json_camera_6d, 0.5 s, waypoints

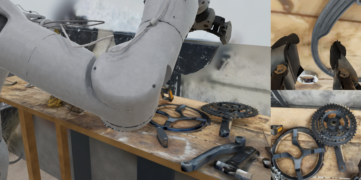R 211 -154 746, 44 37 82, 84 15 -52, 120. L -430 -49 1228, 0 95 31, 90 13 -41, 38. Camera 360, 0 -95 -32
{"right": {"position": [0.211, -0.154, 0.746], "rotation": [0.316, -0.916, 0.246, 0.841, 0.150, -0.520], "gripper": 0.120}, "left": {"position": [-0.430, -0.049, 1.228], "rotation": [0.432, -0.275, 0.859, 0.902, 0.135, -0.411], "gripper": 0.038}}

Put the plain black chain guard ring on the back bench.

{"right": {"position": [0.211, -0.154, 0.746], "rotation": [0.316, -0.916, 0.246, 0.841, 0.150, -0.520], "gripper": 0.120}, "left": {"position": [-0.430, -0.050, 1.229], "rotation": [0.435, -0.278, 0.856, 0.900, 0.140, -0.412], "gripper": 0.000}}
